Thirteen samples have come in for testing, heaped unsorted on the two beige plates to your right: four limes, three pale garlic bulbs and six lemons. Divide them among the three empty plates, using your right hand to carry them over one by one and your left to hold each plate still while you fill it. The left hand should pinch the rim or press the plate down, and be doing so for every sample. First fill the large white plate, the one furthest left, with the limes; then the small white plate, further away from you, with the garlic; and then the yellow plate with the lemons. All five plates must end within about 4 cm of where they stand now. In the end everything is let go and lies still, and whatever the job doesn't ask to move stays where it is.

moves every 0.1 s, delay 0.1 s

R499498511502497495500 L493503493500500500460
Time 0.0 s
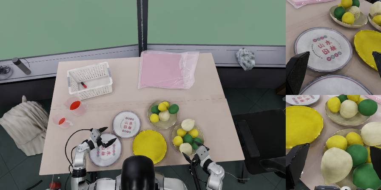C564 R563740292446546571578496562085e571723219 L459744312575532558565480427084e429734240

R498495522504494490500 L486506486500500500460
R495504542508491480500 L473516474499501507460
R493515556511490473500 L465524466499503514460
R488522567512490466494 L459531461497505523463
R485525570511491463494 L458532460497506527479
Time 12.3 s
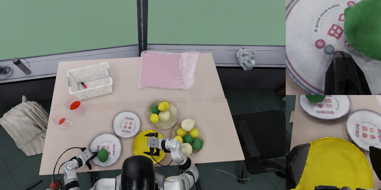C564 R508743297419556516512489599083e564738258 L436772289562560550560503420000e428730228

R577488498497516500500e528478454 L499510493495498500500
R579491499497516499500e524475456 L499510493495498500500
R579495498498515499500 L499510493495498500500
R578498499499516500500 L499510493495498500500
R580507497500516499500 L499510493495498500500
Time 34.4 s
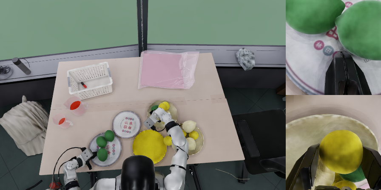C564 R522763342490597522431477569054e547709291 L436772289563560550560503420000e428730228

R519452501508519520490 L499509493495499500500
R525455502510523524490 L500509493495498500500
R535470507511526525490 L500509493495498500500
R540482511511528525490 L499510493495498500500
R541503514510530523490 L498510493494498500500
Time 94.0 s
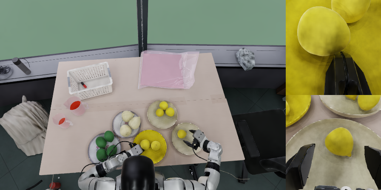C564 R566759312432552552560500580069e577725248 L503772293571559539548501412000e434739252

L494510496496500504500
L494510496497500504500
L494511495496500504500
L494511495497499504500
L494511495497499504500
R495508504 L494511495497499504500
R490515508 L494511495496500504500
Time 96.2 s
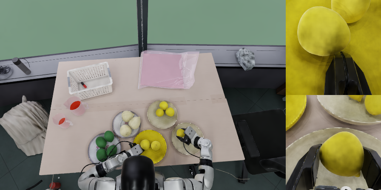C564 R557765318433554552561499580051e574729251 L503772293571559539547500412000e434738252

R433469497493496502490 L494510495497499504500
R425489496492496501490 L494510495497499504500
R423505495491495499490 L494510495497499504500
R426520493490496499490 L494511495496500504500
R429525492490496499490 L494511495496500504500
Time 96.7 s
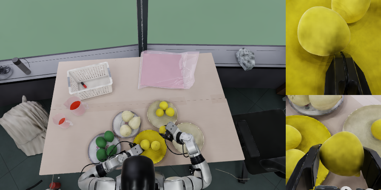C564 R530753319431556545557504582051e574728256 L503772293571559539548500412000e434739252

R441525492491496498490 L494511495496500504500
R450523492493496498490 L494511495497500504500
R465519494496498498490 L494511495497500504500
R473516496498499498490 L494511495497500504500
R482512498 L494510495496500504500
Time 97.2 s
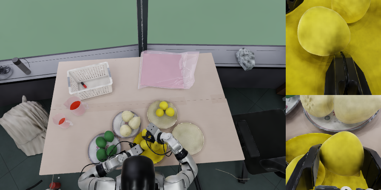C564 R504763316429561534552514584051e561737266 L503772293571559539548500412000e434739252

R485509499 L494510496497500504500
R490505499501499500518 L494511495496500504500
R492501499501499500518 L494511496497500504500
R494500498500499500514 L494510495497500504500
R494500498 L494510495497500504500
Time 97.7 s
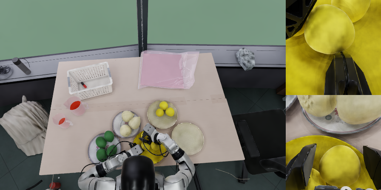C564 R501766316430562535553513584065e558738267 L503772293571559539548501412000e434739252

R493499498 L494510495497500504500
R493498498 L494510496496500504500
R494498498 L494510496496500504500
R494498498 L494511495497500504500
R493498499 L494511495497499504500
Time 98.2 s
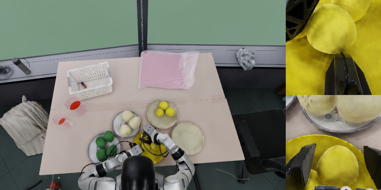C564 R501766316431563535554513583067e558738267 L503772293571559538547501412000e434739253

R493498499 L494511495497499504500
R493498499 L494510495496499503500
R493498498 L494510495496500503500
R493498498 L494511495496500503500
R493498498 L494511495497500504500
R493498498 L494511495497500504500
R499488501 L494511495496500504500
R507479504 L494510495497500504500
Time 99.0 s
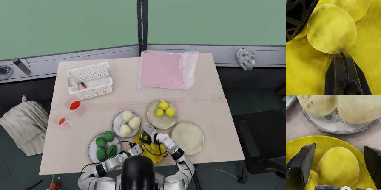C564 R501766316431563535554513583067e558738267 L503772293571559539547500412000e434738252

R524467515502502496500 L494511495496500504500
R537462525503507491500 L494511495497500504500
R552473535507513482500 L494511495497499504500
R561488538510516475500 L494510495497499504500
R568501541512517473500 L494510496497499504500
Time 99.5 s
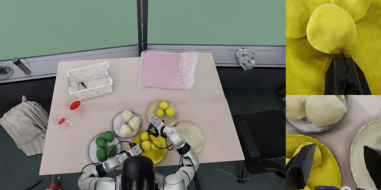C564 R516754327445570546562498578067e563729273 L503772293571559539548500412000e434738252

R571505542514517473500 L494510495496500504500
R560503535512511481500 L494511495496500504500
R551499530510507488500 L494511495496500504500
R533499523507503495500 L494511495497500504500
R520502519505501498500 L494511495497500504500
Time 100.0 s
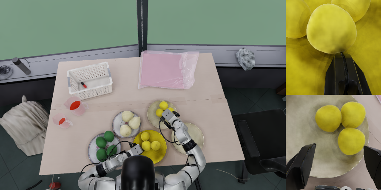C564 R543755341477573564571467563067e568723273 L503772293571559539548500412000e434739252

R509501512 L494511495497500504500
R504499507 L494511495496500504500
R499498503 L494510495496500504500
R498497502 L494511495496500504500
R498497502 L494511495497500504500
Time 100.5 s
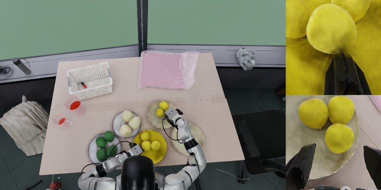C564 R547756345478571566571465561067e568722273 L503772293571559539548500412000e434739252

R498497502 L494511495497500504500
R499497502 L494510495497500504500
R499497502 L494510495497500504500
R499497502 L494510496497500504500
R499497502 L494510496497500504500
R499498502 L494510495496500504500
R499498502 L494511495496500504500
R499498502 L494511495497500504500
R499498502 L494511495497500504500
R499498502 L494510496497499504500
R500498501 L493510496497499504500
L494510495496500504500
L494511494496500504500
R500507506 L494511495497500504500
R500514513 L494511495497500504500
R499521517 L494511495497500504500
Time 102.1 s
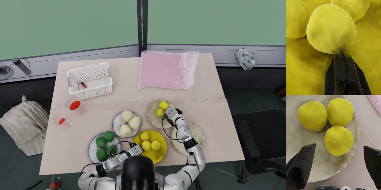C564 R546757346478571567571464561067e567723274 L503772293571559539547501412000e434739253

R500525517 L494510496497499504500
R501522514 L494510496497499504500
R501518511 L494510496497499503500
R501512508 L494510495496500503500
R500509506 L494511495496500504500
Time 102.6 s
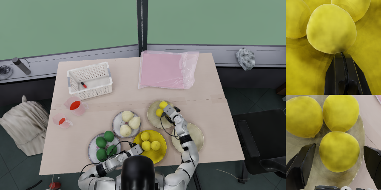C564 R546766353478571567571464561067e561725278 L503772293571559539548500412000e434739253

R500505503500499499463 L494511495496500504500
R499503501499499500463 L494511495497500504500
R499501501500499500476 L494511495497500504500
R499501500500499500478 L494511495497500504500
R497491496500499500479 L494511495496500504500
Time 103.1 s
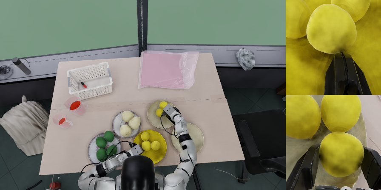C564 R546767354478571567571465561053e560725279 L503772293571559539548500412000e434739252

R496481491500500500479 L494510496497500504500
R490472477497499506490 L494510496497499504500
R484467465494498512490 L494511495497500504500
R472473449489499523490 L494511495496500504500
R461479439486500531490 L494510495496500504500
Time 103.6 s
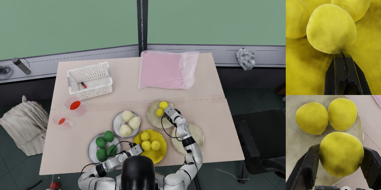C564 R544758346473572564573472562052e565725274 L503772293571559539548500412000e434739252

R457490436486503534490 L494510496497499504500
R459494439487504533490 L494511495497500504500
R464503450490503527490 L494511495497500504500
R473508461493503519490 L494510495496500504500
R480512475497501510490 L494510496497499504500
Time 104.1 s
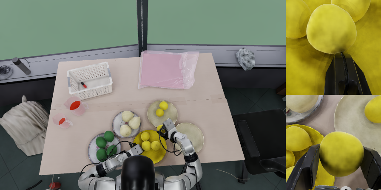C564 R528758320445565552579519559052e566735260 L503772293571559539548500412000e434739253

R484515483498500505490 L494511495497500504500
R488513492 L494511495497500504500
R490513494 L494510495496500503500
R494509496500499501517 L493510496497499503500
R496508495499499501517 L494511495496499504500
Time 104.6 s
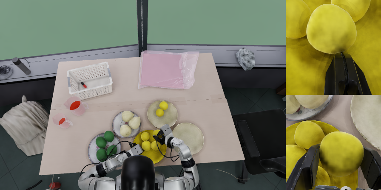C564 R523763316441562552578525557053e563740255 L503772293571559539548500412000e434739253

R496505496499499501513 L494511495497500504500
R497504495 L494511495496500504500
R497504495 L494510495497500504500
R497504495 L494510495497500504500
R497504495 L494511495497500504500
R497504495 L494510495496500504500
R497504495 L494510496497500504500
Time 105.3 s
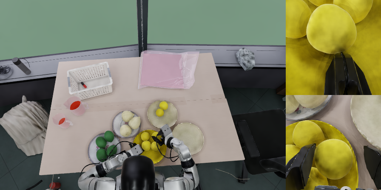C564 R523763316441562553578525557067e563740254 L503772293571559539548500412000e434739252

R498503496 L494511495496500504500
R498502497 L494511495497500504500
R499501498 L494511495497500504500
L494511495497500504500
L494510496497500504500
L493510496497500504500
L493510496497500504500
R503490500 L494510495497500504500
R507479501 L494511495496500504500
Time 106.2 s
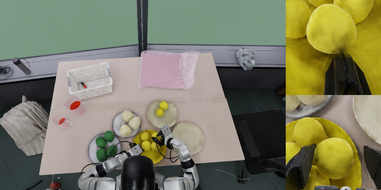C564 R522764315441562552578526557067e562741254 L503772293571559539548500412000e434739252

R512470517504510502500 L494511495496500504500
R516468532508521504500 L494511495496500504500
R515481548507531503500 L493511495497500504500
R515494556504537500500e460509528 L494511495497500504500
R516506554498539492500e456503532 L494511495497500504500
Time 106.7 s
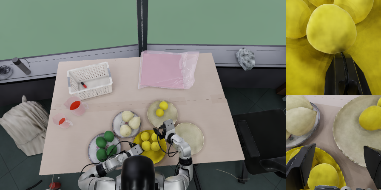C564 R526754327454555570589526538067e555743260 L503772293571559539548500412000e434739252

R518510546494539486500 L494510495497500504500
R510511531494526487500 L494510496497499504500
R508514521496516490500 L493510496497499504500
R506509511499507494500 L494510495497500504500
R498501506500502497500 L494511495496500504500
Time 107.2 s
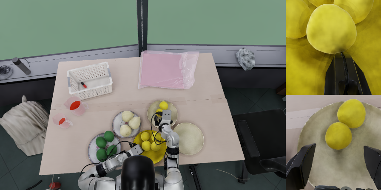C564 R531758342493563578599515496067e541743271 L503772293571559539548500412000e434739252

R496496503 L494511495496500504500
R495495503 L494511495496500504500
R496496502 L494511495497500504500
R496496502 L494511495497500504500
R496496502 L494511495497500504500
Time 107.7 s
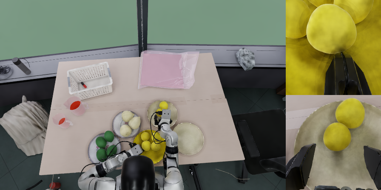C564 R532759343496563577599513494067e540742271 L503772293571559539548500412000e434739252

R496496502 L494510496497499504500
R496496502 L493510496497499504500
R496496502 L493510496497499504500
R496496502 L494511494496500504500
R496497502 L494511494496500504500
R497498501 L494511494496500504500
R498499500 L494511495497500504500
L494511495497500504500
L494511495497500504500
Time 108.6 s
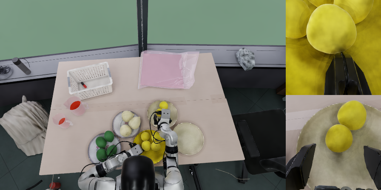C564 R531759344496563578599513495067e540742272 L503772293571559539548500412000e434739252

L494510496497499504500
L493510496497499504500
L493510496497500504500
L494511495496500504500
L494511495496500504500
L494511495496500504500
R501507507 L494511495497500504500
R501513514 L494511495497500504500
R500521519 L494511495497500504500
R501524521 L494510495497499504500
R501521517 L493510496497499504500
R502516514 L494510496497500504500
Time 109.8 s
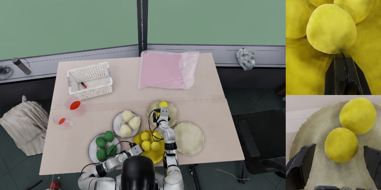C564 R530765350495563577599513495067e541741274 L503772293571559539548500412000e434739252

R502511510 L494511495496500504500
R502508508 L494511495496500504500
R503504505501501500463 L494510495496500504500
R503501503501501500463 L494511495497500504500
R502499503501500500476 L494511495497500504500
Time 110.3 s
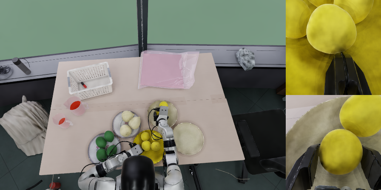C564 R530770353496563577599513495053e540739275 L503772293571559539548500412000e434739252

R502499502501500500480 L494511495497500504500
R501489497501500500481 L494510495497500504500
R500478491501500500481 L494510496497499504500
R497466475506494496490 L494510496497499504500
R492460461512486494490 L494510495496500504500
